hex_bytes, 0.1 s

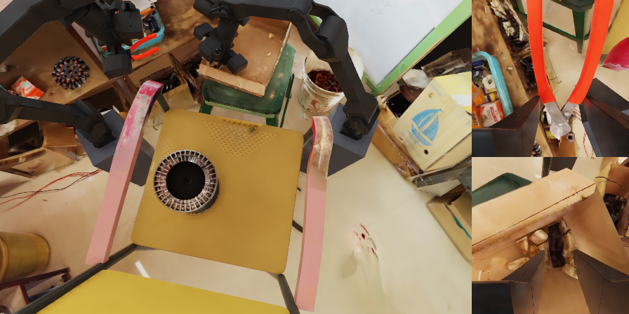R -64 799 517, -30 93 -19, -70 -8 71, 26. L -274 625 444, 15 97 18, 16 15 -98, 36. Camera 903, 0 97 25, 100 0 0

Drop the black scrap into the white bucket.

7F57F5824800800800B20800800800800800800FFF
